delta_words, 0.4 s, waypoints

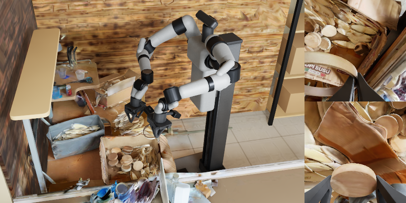R -96 1107 1456, -11 99 -8, -59 -13 -80, 49. L 21 1002 1196, -12 99 -4, 58 4 -81, 4. Camera 1267, 0 56 83, 100 0 0

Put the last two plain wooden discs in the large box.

R right 22 down 25 near 106 tipnear 4 ccw 1 tipright 2 close 43 L right 0 close 4
